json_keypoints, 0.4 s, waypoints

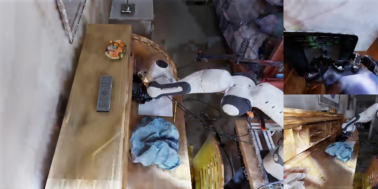R 718 -443 16, 35 -2 -94, 0 100 -2, 80. Camera 701 466 1209, 0 -62 -79, -100 -2 1
{"arm": {"points": [676.4, -439.8, 128.2, 717.8, -492.7, 16.8, 718.2, -392.4, 14.5]}}

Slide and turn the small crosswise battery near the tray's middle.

{"arm": {"points": [677.7, -438.9, 127.7, 716.4, -494.1, 16.3, 718.6, -393.4, 12.8]}}
